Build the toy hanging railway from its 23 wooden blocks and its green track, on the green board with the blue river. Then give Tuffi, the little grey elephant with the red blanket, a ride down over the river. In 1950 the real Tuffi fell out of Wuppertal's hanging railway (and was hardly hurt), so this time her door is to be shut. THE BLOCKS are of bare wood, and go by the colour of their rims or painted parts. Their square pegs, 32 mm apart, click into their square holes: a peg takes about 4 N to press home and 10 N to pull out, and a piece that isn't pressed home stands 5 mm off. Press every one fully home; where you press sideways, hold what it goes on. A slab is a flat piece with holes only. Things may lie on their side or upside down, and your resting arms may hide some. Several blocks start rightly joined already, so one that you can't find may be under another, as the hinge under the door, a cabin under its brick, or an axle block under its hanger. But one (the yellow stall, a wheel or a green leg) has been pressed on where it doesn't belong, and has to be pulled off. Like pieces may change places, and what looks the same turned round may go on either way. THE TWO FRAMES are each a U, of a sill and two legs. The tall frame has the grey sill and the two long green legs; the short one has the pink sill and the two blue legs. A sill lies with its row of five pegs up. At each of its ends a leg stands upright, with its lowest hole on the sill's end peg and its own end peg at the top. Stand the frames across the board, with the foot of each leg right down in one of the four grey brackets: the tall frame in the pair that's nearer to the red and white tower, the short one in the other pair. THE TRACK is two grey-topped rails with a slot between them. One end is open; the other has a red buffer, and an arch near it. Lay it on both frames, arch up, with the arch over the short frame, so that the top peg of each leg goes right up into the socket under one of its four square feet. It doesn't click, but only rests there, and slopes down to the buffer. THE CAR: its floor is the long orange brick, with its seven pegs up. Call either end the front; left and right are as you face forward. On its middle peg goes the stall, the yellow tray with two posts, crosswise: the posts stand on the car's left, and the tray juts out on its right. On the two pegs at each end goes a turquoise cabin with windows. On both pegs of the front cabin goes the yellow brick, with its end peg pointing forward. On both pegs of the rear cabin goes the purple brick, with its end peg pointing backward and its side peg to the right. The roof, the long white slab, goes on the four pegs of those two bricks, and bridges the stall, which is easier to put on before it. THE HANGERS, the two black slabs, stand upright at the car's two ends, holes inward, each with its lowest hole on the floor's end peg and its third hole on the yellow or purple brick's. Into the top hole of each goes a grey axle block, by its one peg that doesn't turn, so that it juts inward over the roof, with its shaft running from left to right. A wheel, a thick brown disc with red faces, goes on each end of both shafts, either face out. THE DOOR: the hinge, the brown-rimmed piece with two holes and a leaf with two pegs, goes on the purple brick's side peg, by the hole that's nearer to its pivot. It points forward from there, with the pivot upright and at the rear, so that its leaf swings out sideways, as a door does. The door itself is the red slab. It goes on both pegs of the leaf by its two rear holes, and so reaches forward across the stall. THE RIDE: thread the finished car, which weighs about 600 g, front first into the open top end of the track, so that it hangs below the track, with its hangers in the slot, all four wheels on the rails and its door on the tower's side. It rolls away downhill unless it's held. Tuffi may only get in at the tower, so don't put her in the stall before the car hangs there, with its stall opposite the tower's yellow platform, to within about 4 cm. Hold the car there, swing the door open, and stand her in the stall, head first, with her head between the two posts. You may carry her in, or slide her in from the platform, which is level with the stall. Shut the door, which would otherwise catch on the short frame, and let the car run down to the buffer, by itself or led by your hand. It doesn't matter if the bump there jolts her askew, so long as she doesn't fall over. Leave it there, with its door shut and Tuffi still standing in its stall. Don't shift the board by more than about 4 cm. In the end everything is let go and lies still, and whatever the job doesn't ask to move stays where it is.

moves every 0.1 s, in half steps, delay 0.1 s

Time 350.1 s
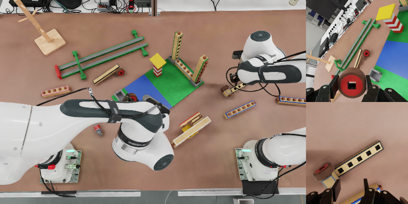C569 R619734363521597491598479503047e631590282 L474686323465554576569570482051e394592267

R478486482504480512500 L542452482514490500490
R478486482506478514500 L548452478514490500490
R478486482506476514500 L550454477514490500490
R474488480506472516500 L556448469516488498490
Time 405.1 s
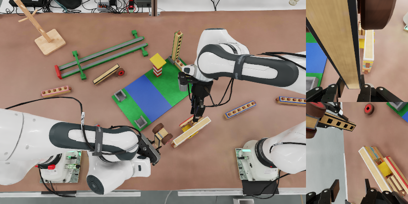C569 R542694302492580441499560580052e628590272 L502715277553574540563497422031e383590268

R536540490544470506500 L496552526500514490490
R534540490544468508500 L504564524500512494490
R534540492544468510500 L516576512502508500490
R536538492544466510500 L528582500502506504490
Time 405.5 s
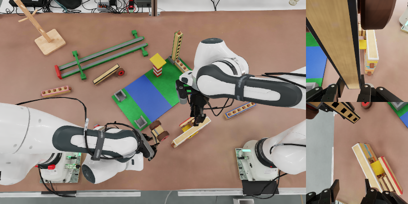C569 R543700299498589454488546588052e631590266 L500720282560571538557495418031e386590269

R536536496542466512500 L540580494504504504490
R536534498542464512500 L550578493506502504490
R536534502542464512500 L552574489
R536534504540464514500 L550570485504502502490
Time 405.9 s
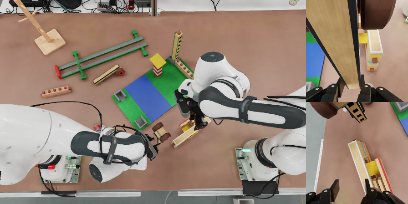C569 R544705297499595468473530591052e634590260 L502729282558572539556500417031e396593269

R534532506540462516500 L546564486
R532530510538462516500 L542558490502502500490
R530532512536462516500 L538552496
R528536514534464516500 L536548500
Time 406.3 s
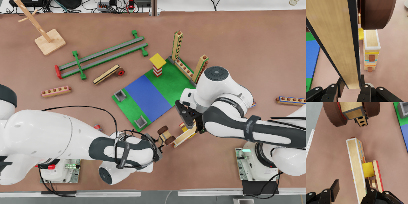C569 R545711296497598481457516589052e638591255 L507737282556573540556503417031e405597268

R526538514526472514500 L530540500
R524536514520480510500 L526534500
R522530514516486506500 L522528498
R518524512512490506500 L518524498
